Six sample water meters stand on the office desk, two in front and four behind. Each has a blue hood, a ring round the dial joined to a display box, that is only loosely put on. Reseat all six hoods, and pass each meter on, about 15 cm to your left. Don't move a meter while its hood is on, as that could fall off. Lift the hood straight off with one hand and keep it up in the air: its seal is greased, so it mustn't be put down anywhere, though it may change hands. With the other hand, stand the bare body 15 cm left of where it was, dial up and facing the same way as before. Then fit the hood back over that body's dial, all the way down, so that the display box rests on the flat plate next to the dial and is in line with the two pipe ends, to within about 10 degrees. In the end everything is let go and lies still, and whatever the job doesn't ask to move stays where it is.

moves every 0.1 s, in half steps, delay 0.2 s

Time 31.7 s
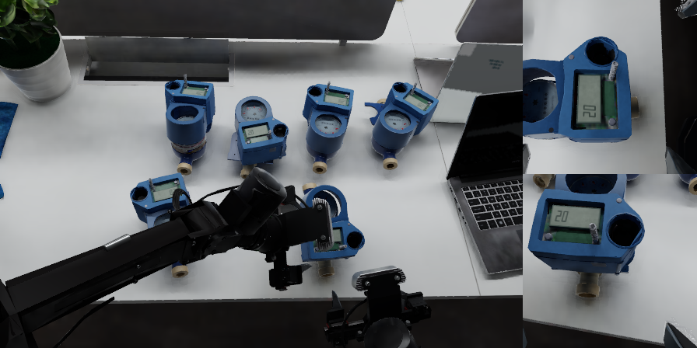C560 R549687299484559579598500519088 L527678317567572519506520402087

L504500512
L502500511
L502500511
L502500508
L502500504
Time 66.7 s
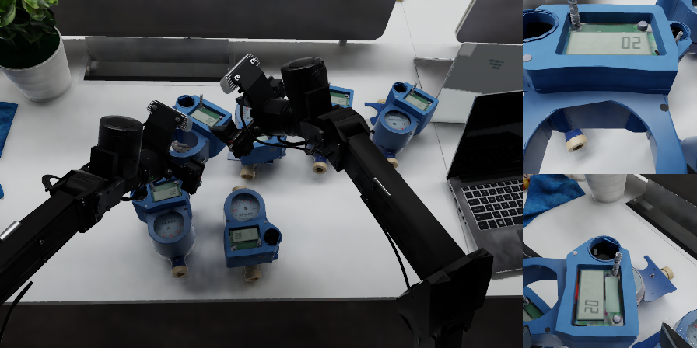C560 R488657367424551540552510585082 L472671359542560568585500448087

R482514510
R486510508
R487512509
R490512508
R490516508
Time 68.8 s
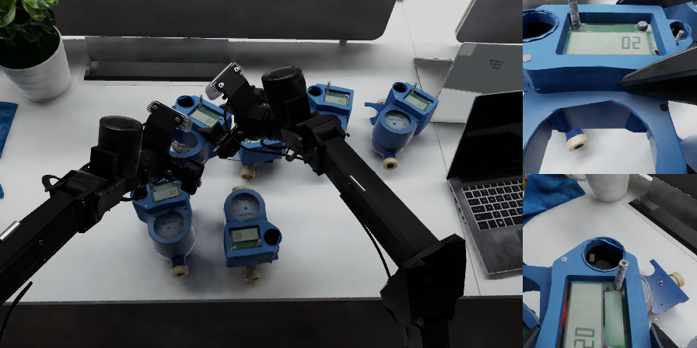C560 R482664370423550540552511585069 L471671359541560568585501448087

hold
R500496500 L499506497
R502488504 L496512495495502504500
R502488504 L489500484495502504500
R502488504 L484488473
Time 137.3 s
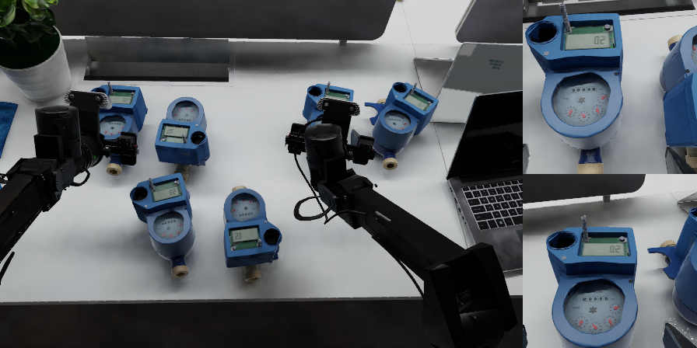C560 R543683380519545587598499479087 L432681373509565575599500489087

hold
hold
hold
R498514506
R499530513
R499546521
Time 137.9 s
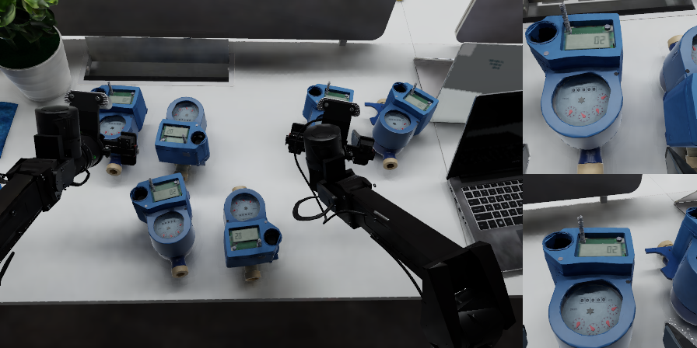C560 R543683381520544588598499478087 L432681373509565575599500489087

R500552526502500501500
R501542529
R502532530
R502522530
R505522527
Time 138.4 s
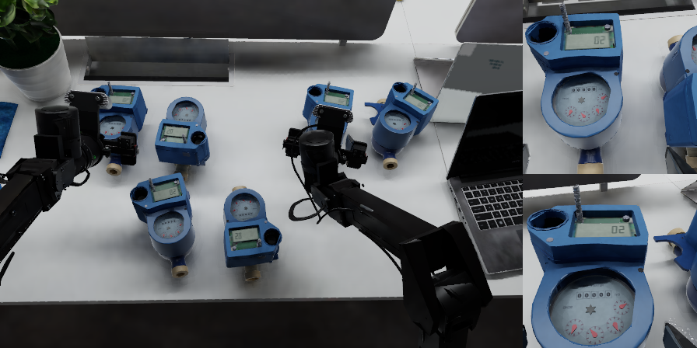C560 R543694386521544588597500477087 L432681373509565575599500489087

R504522524
R505520522
R502514515
R501510510
R500504507500498500479
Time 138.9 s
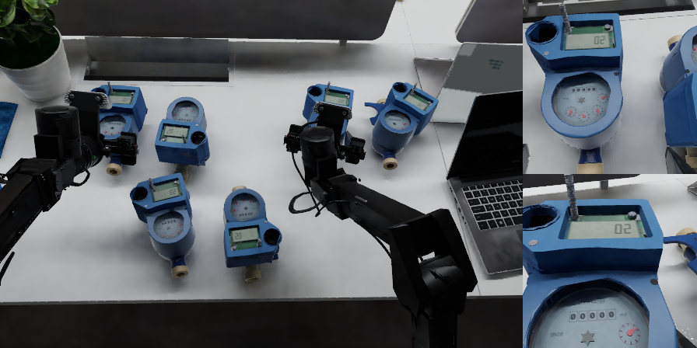C560 R545699392521543588597500477087 L432681373509565575599500489087

R500500504500498500479
R499500502500498500480
R499500502500498500480
R499500502500498500480
R500482504503498502490
R499462509508500503490
R498440506508500503490
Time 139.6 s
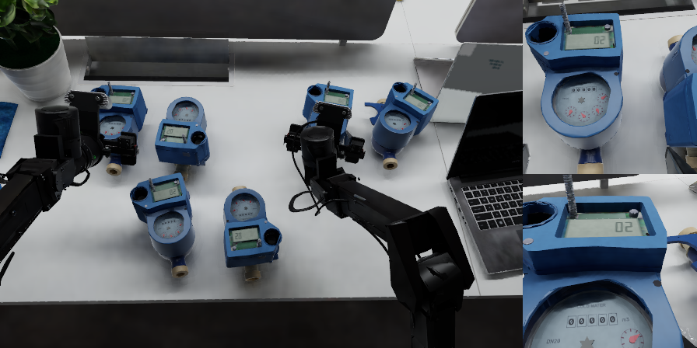C560 R545699392521543588597500477087 L432681373509565575599500489087

R500416507508500503490
R500404507510500504490
R501410506510500504490
R502444501
R503470499
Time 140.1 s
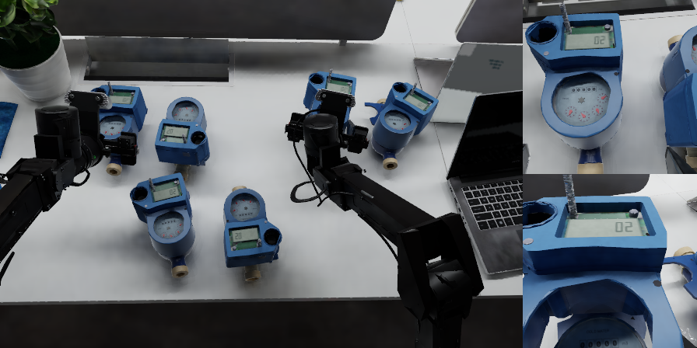C560 R544687393520542589597502478087 L432681373509565575599500489087

R502480501
R503478502
R503478502
R502478504
R501480503
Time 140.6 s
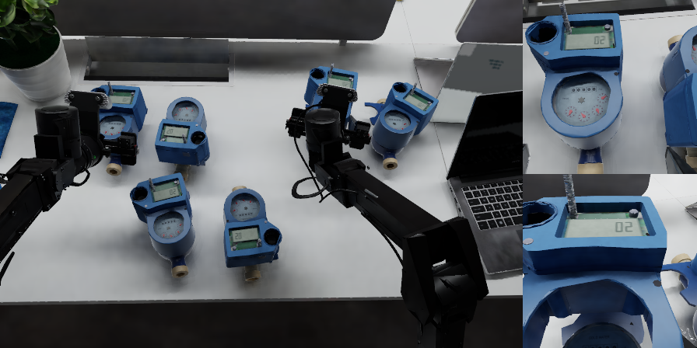C560 R544686393520542588597501478087 L432681373509565575599500489087

R501484503
R501486503
R502492501
R502496501
hold
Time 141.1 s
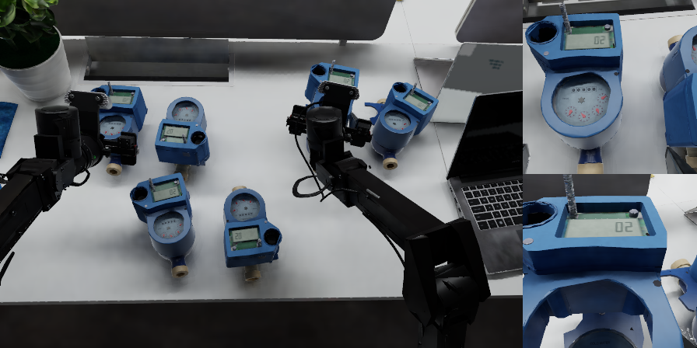C560 R544684393519541589597503478087 L432681373509565575599500489087

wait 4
L518494502500508500500
L536490504501514498500
R493498493498496499490 L559482504500524496500
R487494487496490500490 L576478503500530493500
R485494486496488500490 L566482501500526496500
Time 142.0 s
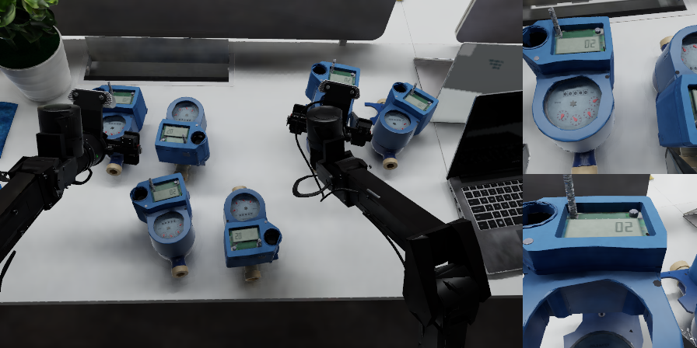C560 R545683393520540590597502478087 L437679373514565575598499482087

R476496478493482500490 L566482501500528496500
R469498471491478499490 L570482502499530494500
R465496469491476499490 L574478502499530494500
R462492466491472499490 L575478500499532494500
R461494464488470500490 L575478500500532496500
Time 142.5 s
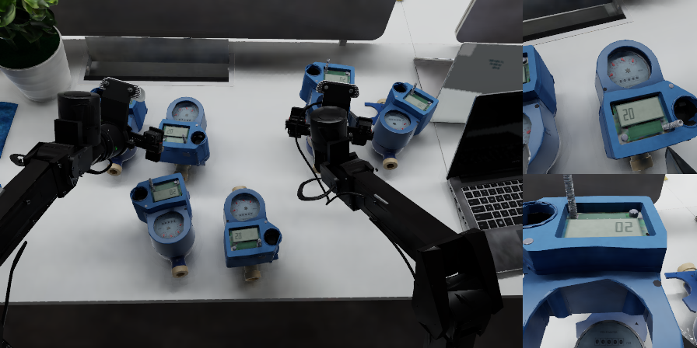C560 R540679389509542590599502489087 L453675375533563570592494461087

R461496464488470500490 L574480499500530496500
R458502462488470500490 L577480499499532494500
R459510460488468500490 L578478500499532494500
R460512463488468500490 L575480498499532494500
R458514462488468500490 L574480495499532494500
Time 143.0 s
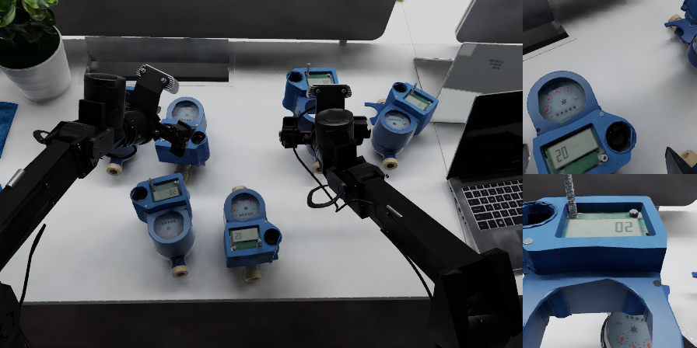C560 R533676382491547588600502509087 L470670376551561560580491441087

R457516459490468501490 L576480496499532494500
R459518460490470501490 L573480497499532494500
R463520465490472501490 L567482495499530494500
R468518468491476499490 L556484493499524494500
R472518470491480499490 L546486494500520496500
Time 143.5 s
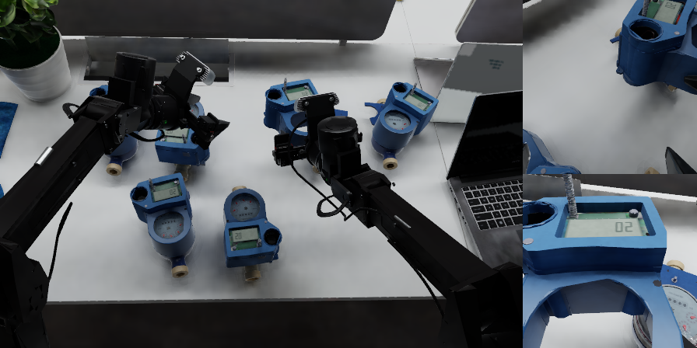C560 R526677374473552581596503529087 L487665377566559547564488424087

R476516475493482500490 L539488494499518497500
R480516480494484501490 L529490495499514497500
R483514482494486501490 L526492493499512497500
R485512483494488501490 L523492493499512497500
R485510483494490501490 L520492494499510497500
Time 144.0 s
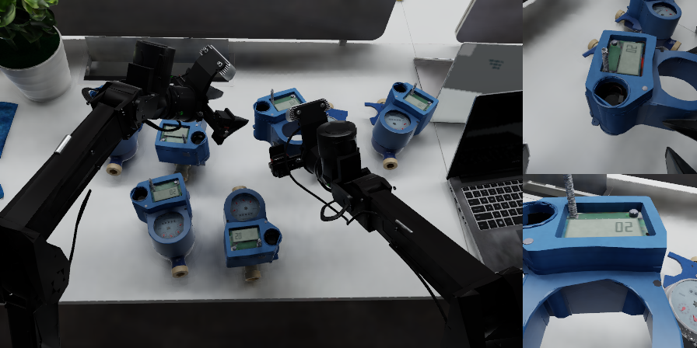C560 R523679371466554577592503538087 L495663377572557539555487418087

R485512483494490501490 L519494493498510499500
R485514483494490501490 L520494494498510499500
R484514485494488501490 L520494494499510497500
R485512486494490501490 L514496492499508497500
R489510488494492501490 L507496493
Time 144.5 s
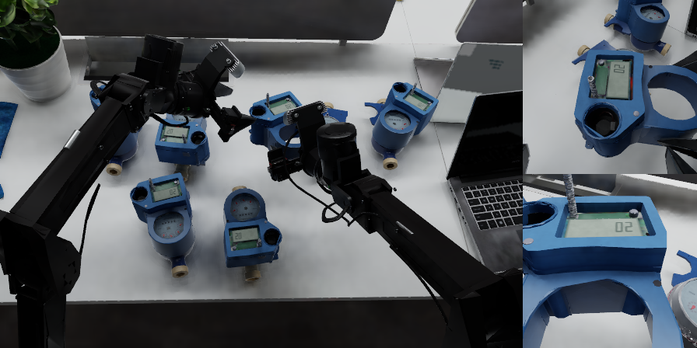C560 R521679369463555575591503542087 L499662378575557535551486415087

R490510489496494502490 L504494493
R489508491496494502490 L503494495
R491506492496494502490 L503494495
R492504495 L503496495
R496506495 L502498497
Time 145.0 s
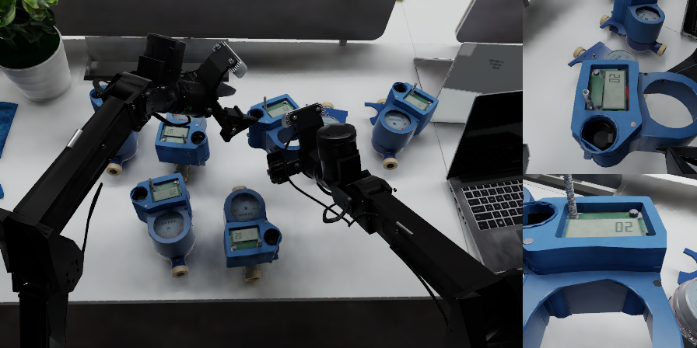C560 R520680368461556573590505544087 L499662377575556534549486414087

R498504499
hold
hold
hold
L514510504
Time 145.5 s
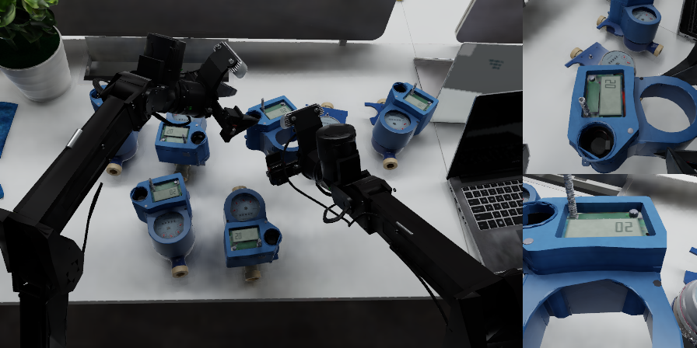C560 R520680368460556572589505545087 L500662377576556533548486414087

L526520507501500498500
L536530511502500497500
L533528516
L525526516502498497500
L518518513
L512514510
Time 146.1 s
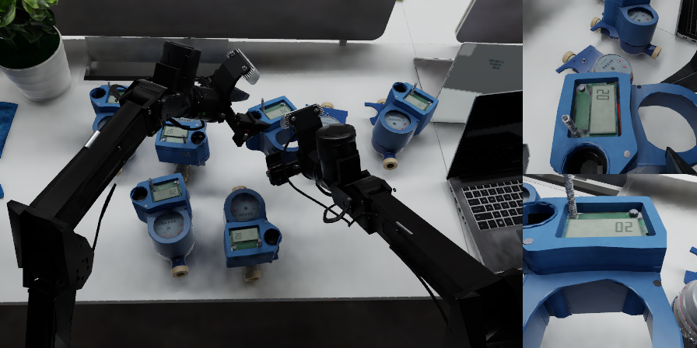C560 R520680368460556572589505545087 L506668378578554532546485413087

L510516506
L510516506
L507516507
L506516509
L505514508
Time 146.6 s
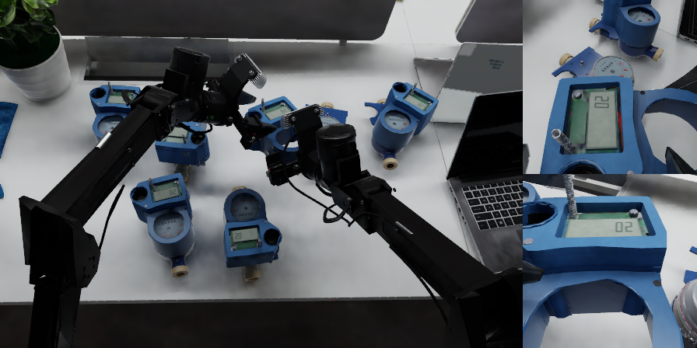C560 R520680368460556572589505545087 L509670379578553532546485412087

L506514506
L502508504500498500462
L500506504500498500462
L498504503500498500474
L503502499500500500481
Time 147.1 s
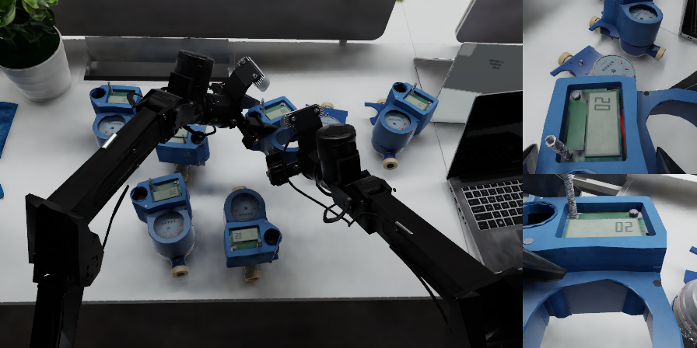C560 R520680368460557572589505545087 L510672380578554533547486413069

L503502499500500500481
L503502499500500500481
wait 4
R498498499500500500514
hold
hold
L498496499
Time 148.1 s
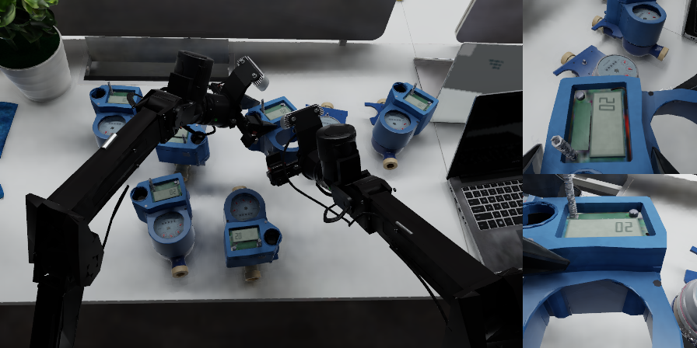C560 R520680368460556573589505545087 L510673380578554533547485413069

R500508496 L496488502
R502508494 L497486505
R507496485 L497484505
R511484479 L497486505
R514474474 L499486502
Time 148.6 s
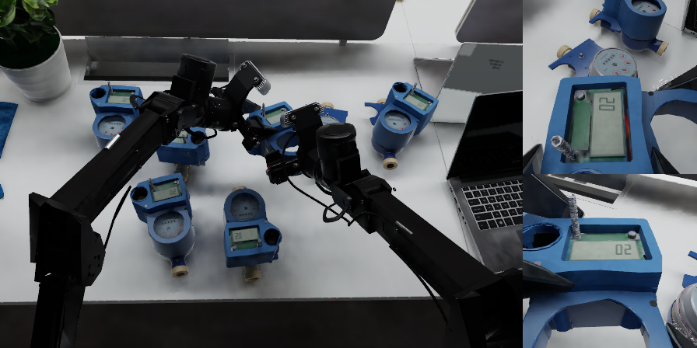C560 R520679368460556573589505545087 L510675380577555532547485413069

R516474470 L499490502
R516466470 L499492502
R517456473
R515448481
R513444487
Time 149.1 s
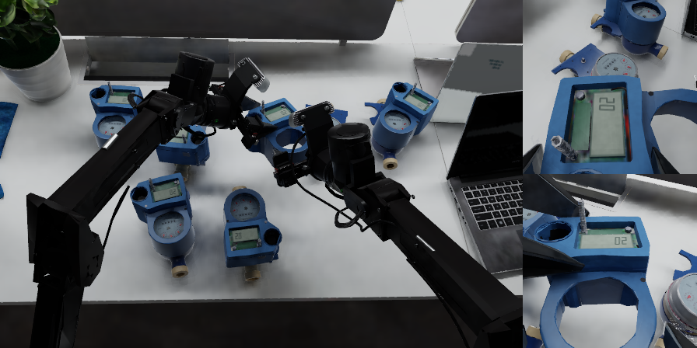C560 R523669362460556573589505545087 L510673380578554533547486413069

R509460489
R508476491
R506494494 L482498491
R504502498 L463492484
R503504499 L445486475501504498490
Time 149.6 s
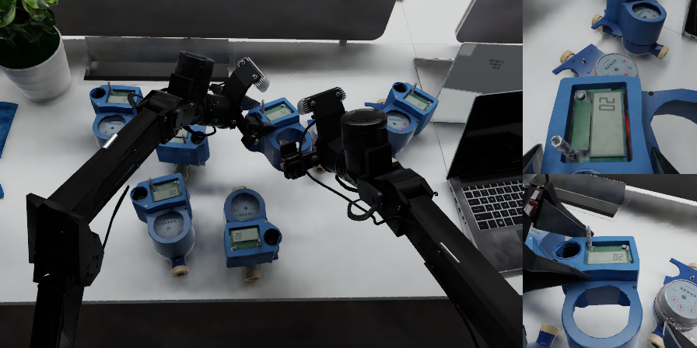C560 R525659360460556573589505545087 L509673379577554533547485413069

L436482471504506498490
L441484470505508496490
L442484468505508496490
L444486465502510497490
L438484463502508497490
